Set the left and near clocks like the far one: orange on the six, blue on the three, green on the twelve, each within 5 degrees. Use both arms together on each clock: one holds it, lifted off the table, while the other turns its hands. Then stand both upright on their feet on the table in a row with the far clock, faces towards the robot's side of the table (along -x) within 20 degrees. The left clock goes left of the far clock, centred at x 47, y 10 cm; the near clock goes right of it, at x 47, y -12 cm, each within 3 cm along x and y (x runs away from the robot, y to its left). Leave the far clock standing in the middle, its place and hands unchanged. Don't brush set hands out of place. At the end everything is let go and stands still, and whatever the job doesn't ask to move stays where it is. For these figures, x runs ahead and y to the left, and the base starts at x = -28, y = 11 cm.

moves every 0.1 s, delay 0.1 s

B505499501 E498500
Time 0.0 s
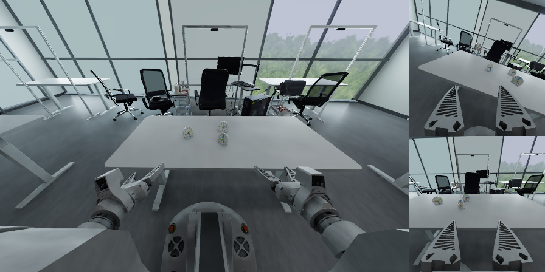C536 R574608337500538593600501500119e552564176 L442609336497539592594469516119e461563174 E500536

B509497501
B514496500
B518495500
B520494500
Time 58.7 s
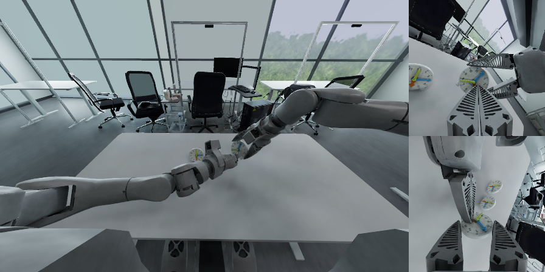C536 R548602362471588537454453575096e633535270 L549603355572531563563432462000e404563290 E500536

L497504500
L497504500
L497504500
L498503500
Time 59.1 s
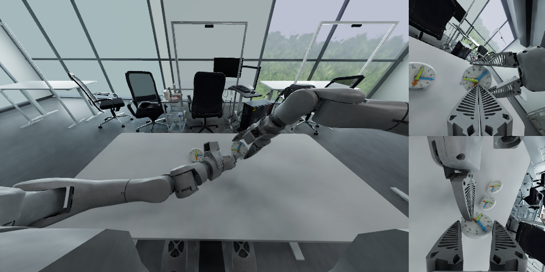C536 R548602362471588537454453575096e633535270 L548604356571531563563432462000e404563290 E500536

L498502501
L498503501
L498503500e499504495
L498502500
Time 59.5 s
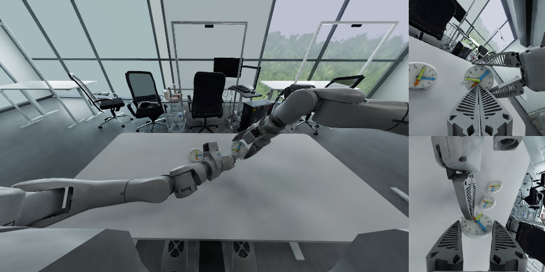C536 R548602362471588537454453575096e633535270 L547605356571531563563432462000e403563289 E500536

L499502498
hold
hold
hold
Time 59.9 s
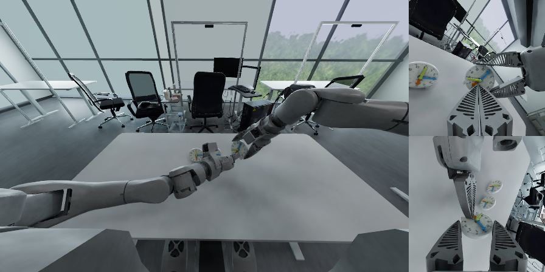C536 R548602362471588537454453575096e633535270 L546606356571531563563432462000e403563288 E500536

hold
hold
L502500498
L503500497499500499500
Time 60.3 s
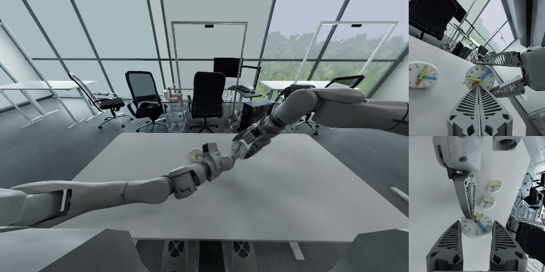C536 R548602362471588537454453575096e633535270 L547605356571531563563433462000e403563288 E500536

L503501496499501499500
L503501495
L501502494499501500500
L500501493
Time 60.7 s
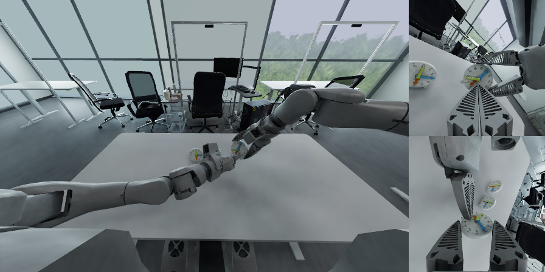C536 R548602362471588537454453575096e633535270 L547605355572531562562432461000e403564288 E500536

L498500493
L496499493
L494499493
L493498493
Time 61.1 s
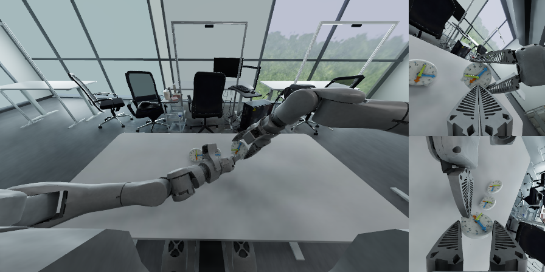C536 R548602362471588537454453575096e633535270 L546605352573531561562432461000e401562287 E500536

L490500501
L487501508
L490501508
L492502509500498500500
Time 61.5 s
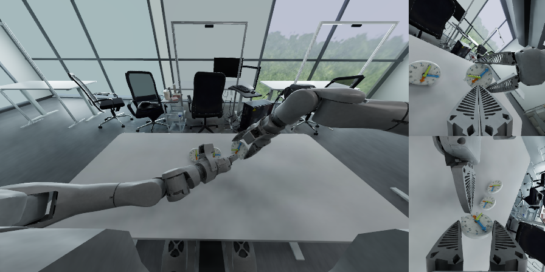C536 R548602362471588537454453575096e633535270 L542605353573531561562432461000e399560285 E500536

L493502509
L492502510
L493503509
L494502508
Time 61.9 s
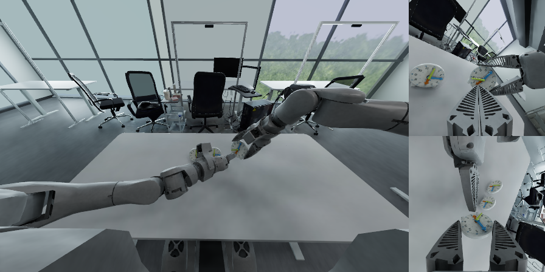C536 R548602362471588537454453575096e633535270 L540605356572531562562432461000e398559285 E500536

L495501506499499500500
L496501505
L499501505
L500502506
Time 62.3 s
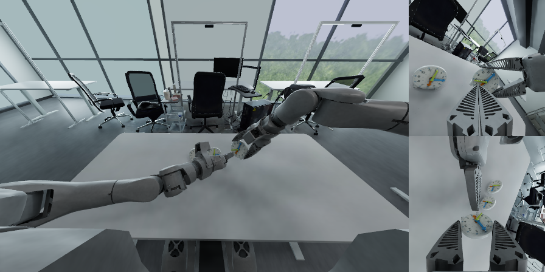C536 R548602362471588537454453575096e633535270 L539606358572531563563432462000e397559285 E500536

L501502505e503505499
L501501503e502505499
L501505498
L500503499
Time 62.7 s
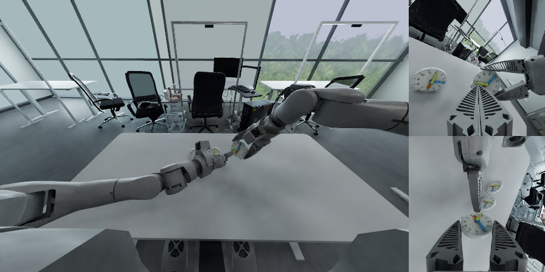C536 R548602362471588537454453575096e633535270 L539605359572530563563432462000e398559285 E500536

L500503499
L500503499
L500502499
hold
hold
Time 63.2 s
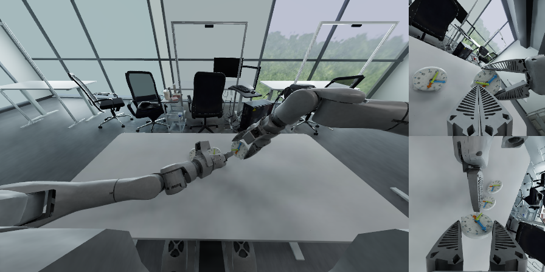C536 R548602362471588537454453575096e633535270 L539606359572531563563432462000e398559285 E500536

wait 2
L502500501500499500500
L503501502
L503500503
L502500504
L502499505
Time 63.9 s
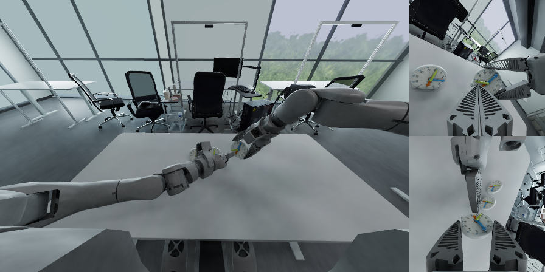C536 R548602362471588537454453575096e633535270 L541607359571532563563431463000e399561285 E500536

L502499505
L502498505
L501498505
L500498504
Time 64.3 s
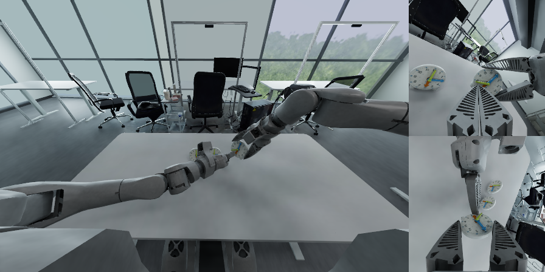C536 R548602362471588537454453575096e633535270 L541607360571531563563431463000e400561286 E500536

L500498503
L501499501
L502499499
L502500498
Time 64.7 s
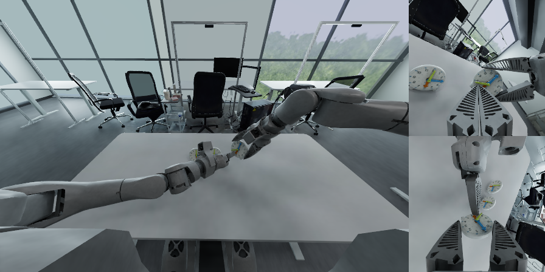C536 R548602362471588537454453575096e633535270 L542608360571531563563432463000e400562286 E500536

L502500498
L501500499
L501499499
hold
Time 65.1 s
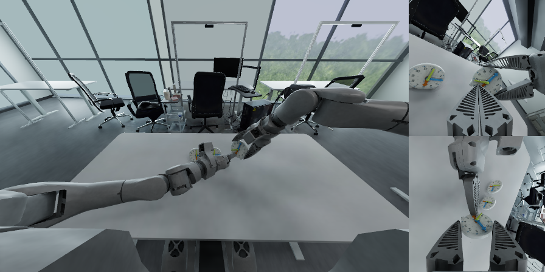C536 R548602362471588537454453575096e633535270 L543608359571532563563432463000e401562286 E500536

hold
L500498501
L500498501
hold
hold
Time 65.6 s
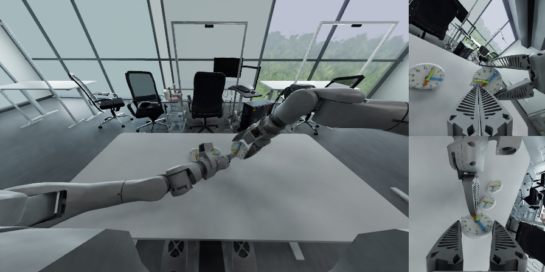C536 R548602362471588537454453575096e633535270 L543608359571531563563432463000e401563286 E500536

hold
L501499499
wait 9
L499501501
L498501502
L497501503500499501500
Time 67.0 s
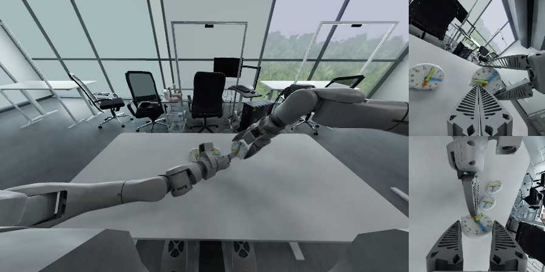C536 R548602362471588537454453575096e633535270 L543608359571531563563432463000e401563286 E500536

L496501504
L496499502
L496498501
L495497500
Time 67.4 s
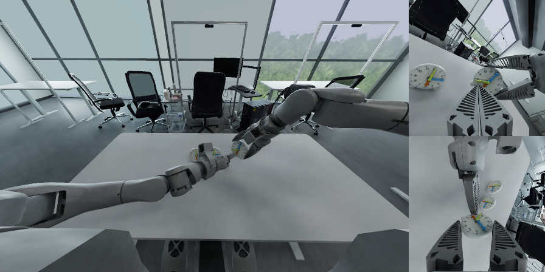C536 R548602362471588537454453575096e633535270 L542608359570532564564432463000e400562286 E500536

L495497499
L495497498
L494497497
L494496497
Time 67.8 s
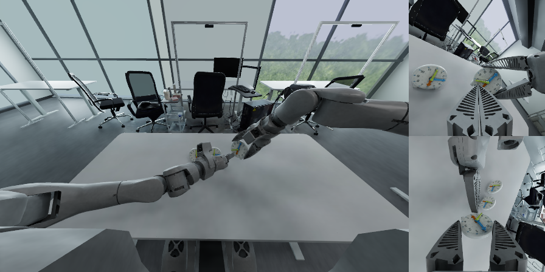C536 R548602362471588537454453575096e633535270 L540607358570532564564432463000e399561285 E500536

L494495497
L497487502
L500480508
L503476510500501500500
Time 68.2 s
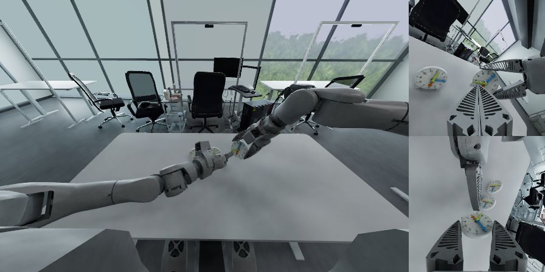C536 R548602362471588537454453575096e633535270 L539602359570532564564432464000e397559285 E500536

L504476511
L503485509
L504494505e502502501
L504500503e502504500
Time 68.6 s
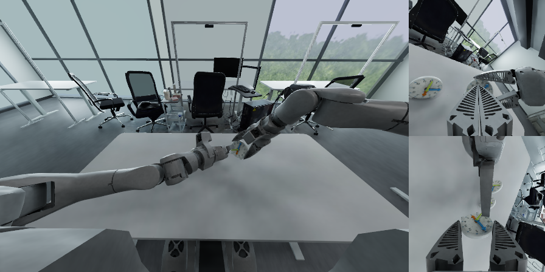C536 R548602362471588537454453575096e633535270 L540594362571530564563432462000e398556287 E500536

L502505500
L500504500
L499504500
L499504500
L499504500
L499503500
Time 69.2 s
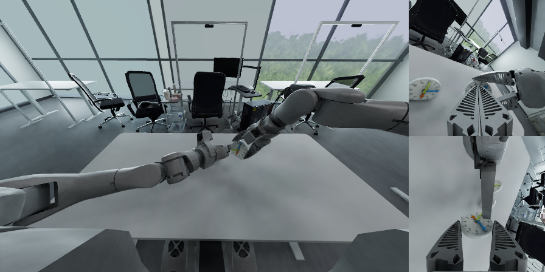C536 R548602362471588537454453575096e633535270 L541595362571531563563432462000e398557287 E500536

hold
hold
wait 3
L502500502
L504501503
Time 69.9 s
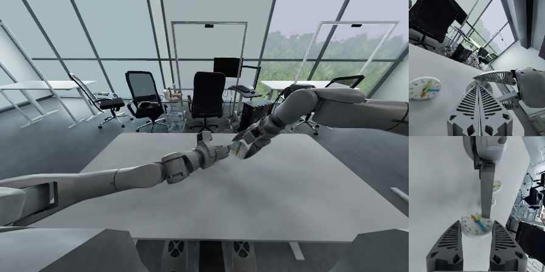C536 R548602362471588537454453575096e633535270 L541596363571532563563432463000e398557288 E500536

L505500504
L505501504
L504500503
L503499502
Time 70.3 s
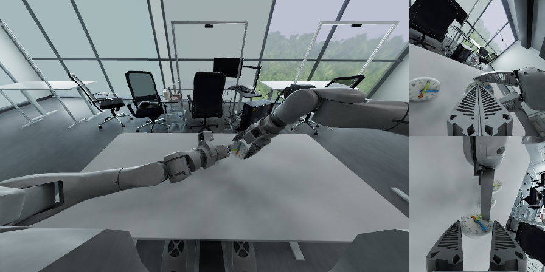C536 R548602362471588537454453575096e633535270 L542597364571532563563432463000e400558289 E500536

L503497501
L504496499
L505494498
L507492496
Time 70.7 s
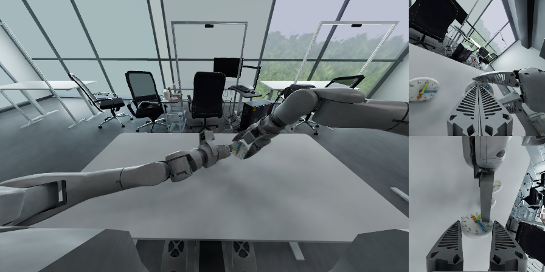C536 R548602362471588537454453575096e633535270 L543597364570532563564432463000e401559289 E500536

L508492494
L509493493
L509494493
L508495492
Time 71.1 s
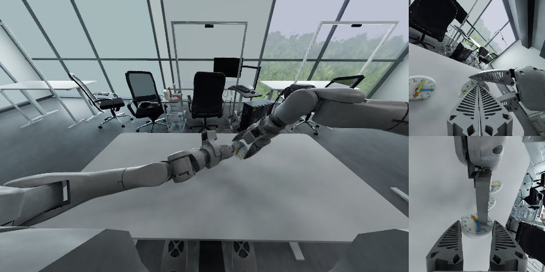C536 R548602362471588537454453575096e633535270 L546595362571532563564432463000e402560290 E500536

L507496492
L506498493
L505498495
L504498496
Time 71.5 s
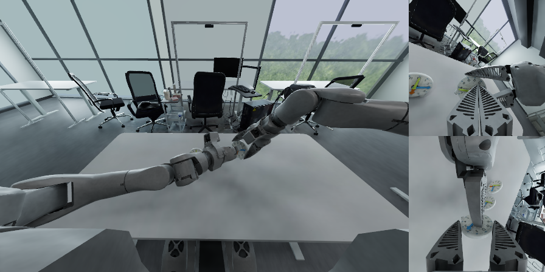C536 R548602362471588537454453575096e633535270 L548596359571532563564432463000e404562290 E500536

L503498496
L502498497
L502498497
L502499497
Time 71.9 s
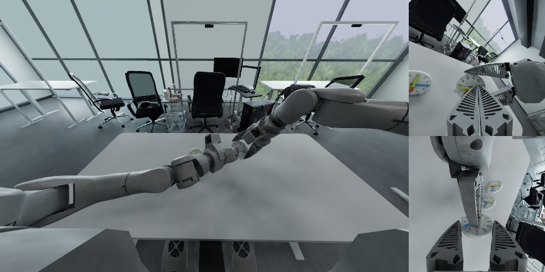C536 R548602362471588537454453575096e633535270 L549596358571532563564432463000e404563290 E500536

L502498498
L501498499
L501497500
L501497500
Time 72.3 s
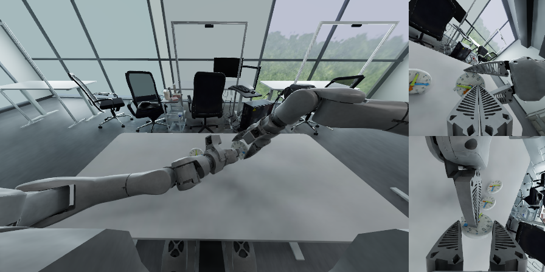C536 R548602362471588537454453575096e633535270 L550597357571532563563432463000e405563290 E500536

L500497500
L500497500
hold
hold
hold
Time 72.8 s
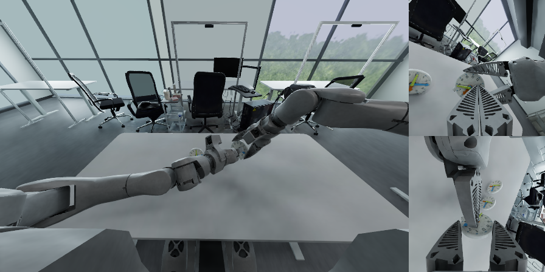C536 R548602362471588537454453575096e633535270 L549596357571532563563432463000e405563290 E500536

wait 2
L500498501501500499500
L500497501
L500497501501500499500
L500495502
L499496501501500499500
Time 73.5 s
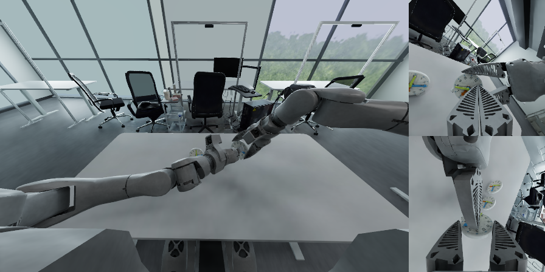C536 R548602362471588537454453575096e633535270 L550595357571530564562432462000e404564289 E500536

L497495499
L495496497
L494496496
L493498496
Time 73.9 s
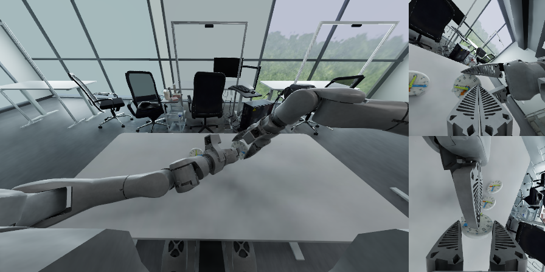C536 R548602362471588537454453575096e633535270 L549593355572529563562431461000e403563288 E500536

L492499496
L493508496
L494516496499500500500
L495518497
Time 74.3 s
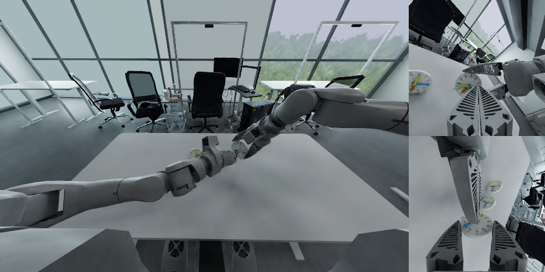C536 R548602362471588537454453575096e633535270 L547595353572529563561431461000e401563286 E500536

L496515499
L497513499500500501500
L497512499
L497510500
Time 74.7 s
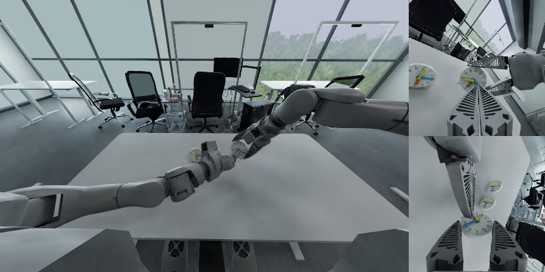C536 R548602362471588537454453575096e633535270 L546600352572529563562431461000e401564285 E500536

L498509500499500501500
L498508500
L498508500e500504495
L500508501e501505496
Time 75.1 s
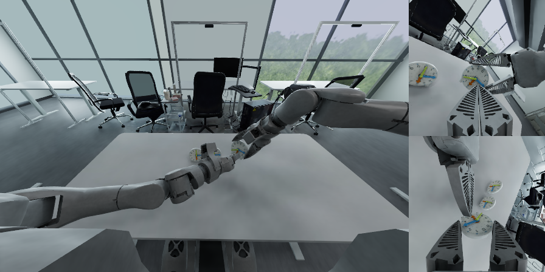C536 R548602362471588537454453575096e633535270 L545602352572530563562431462000e401565284 E500536

L502507501
L502505502
L501503501
L500503501
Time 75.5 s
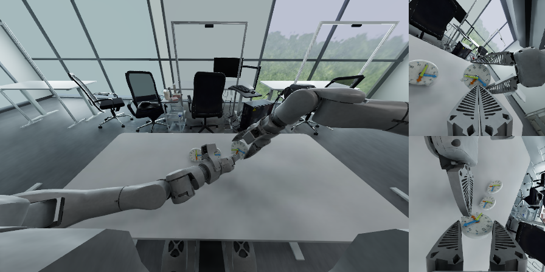C536 R548602362471588537454453575095e633535270 L546604353572530563562431462000e401566283 E500536

L500502500
L500502500
L500502500
L500502500
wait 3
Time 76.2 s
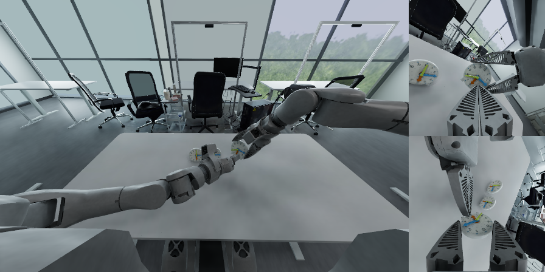C536 R548602362471588537454453575095e633535270 L546604353572531563562432462000e402566284 E500536

hold
L502501502
L503502504
L504502504
L504501504
L503500503
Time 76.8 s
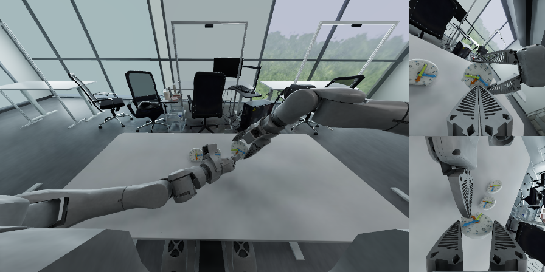C536 R548602362471588537454453575095e633535270 L547605354571531563562432462000e403567284 E500536

L502499502
L502499501
L502498500
L503497500
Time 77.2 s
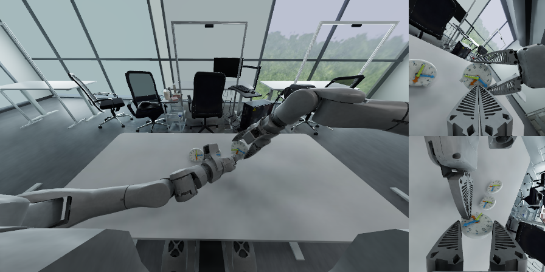C536 R548602362471588537454453575095e633535270 L548605354572530563562432462000e404567285 E500536

L503496499
L503495499
L502496499
L502496499
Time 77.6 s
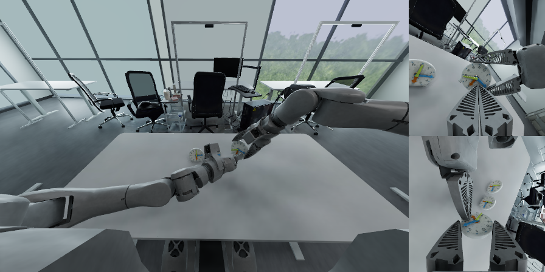C536 R548602362471588537454453575095e633535270 L549604354571531563563432462000e404567285 E500536

L501497499
L501497499
L501498500
L501498500
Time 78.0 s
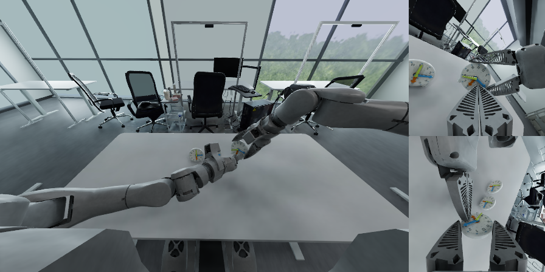C536 R548602362471588537454453575095e633535270 L549604354571531563563432462000e404567285 E500536

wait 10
L500499500
hold
hold
hold
hold
hold
L500499500
hold
hold
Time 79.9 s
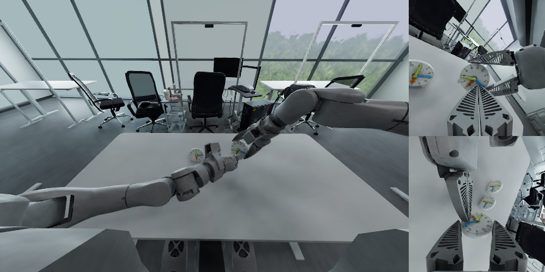C536 R548602362471588537454453575095e633535270 L549603354572531563562432462000e404567286 E500536

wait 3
L500501499
L500503499
L499505498499500501500
L499507498
L498506497499500502500
L497505496
L496501494
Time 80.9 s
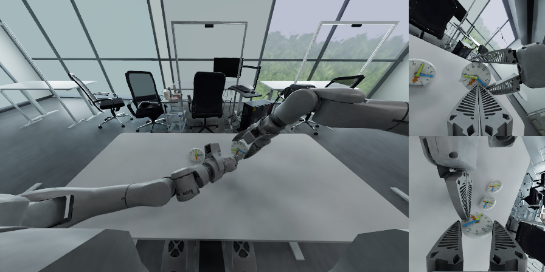C536 R548602362471588537454453575095e633535270 L548605353571532563564433463000e404567285 E500536

L494500494
L493500493
L493499494
L489502502
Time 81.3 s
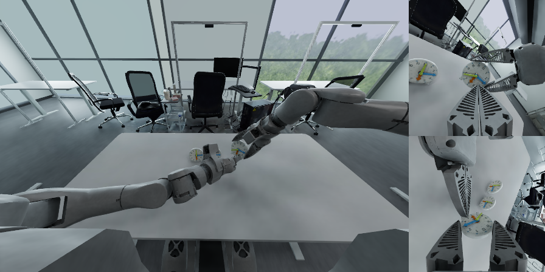C536 R548602362471588537454453575095e633535270 L546604351571533562564433463000e402565284 E500536

L486504509
L488505509
L490504509501499499500
L491504510
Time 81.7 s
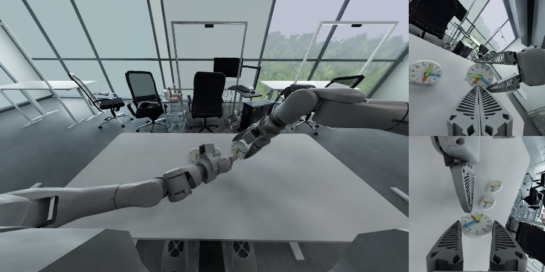C536 R548602362471588537454453575095e633535270 L543605353572532562563432462000e399563283 E500536

L491506509
L493505507
L494503506
L494503507
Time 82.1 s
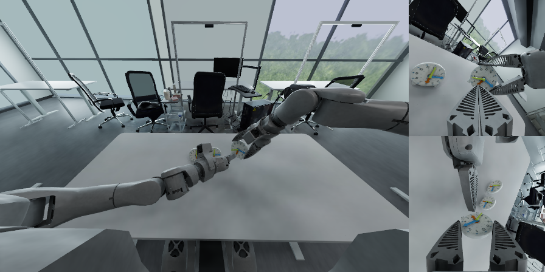C536 R548602362471588537454453575095e633535270 L540606355571532562563432462000e398562282 E500536

L495502506
L497502506
L500503506
L501503505e502505498
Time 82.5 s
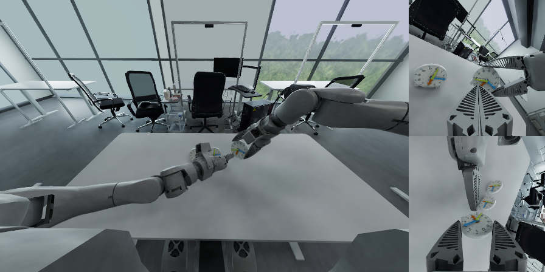C536 R548602362471588537454453575095e633535270 L539607358571532563563432463000e398562282 E500536

L501502502e501504497
L500505498
L499503499
L499503499
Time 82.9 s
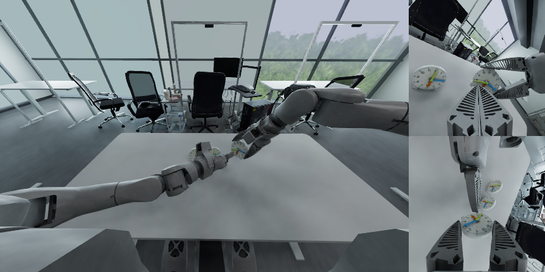C536 R548602362471588537454453575095e633535270 L540606358571531563563432462000e398562282 E500536

L500503499
L500503499
L500502499
hold
hold
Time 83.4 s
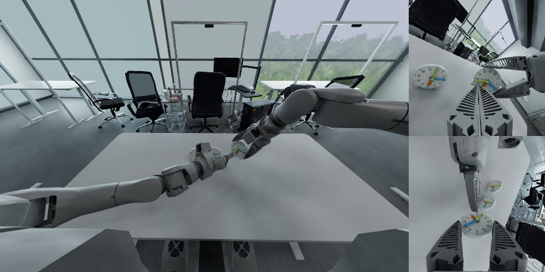C536 R548602362471588537454453575095e633535270 L540607358571532563563432463000e398563282 E500536

hold
L501501502
L503502504
L504501504
L504500504
L502499504
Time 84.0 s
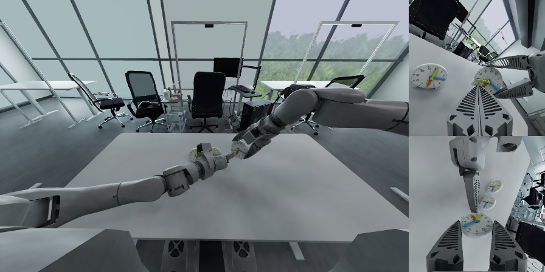C536 R548602362471588537454453575095e633535270 L541608359571532563563432463000e399563283 E500536

L500497504
L498496505
L497496506
L497493508
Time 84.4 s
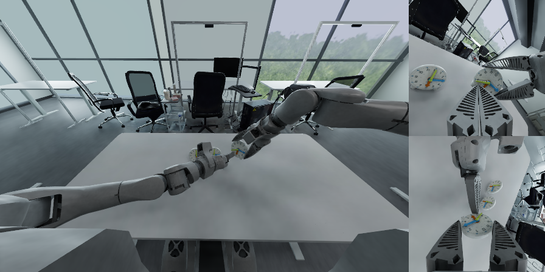C536 R548602362471588537454453575095e633535270 L541608360571532563563432462000e399563283 E500536

L497491508
L498489507
L500487506
L501486506
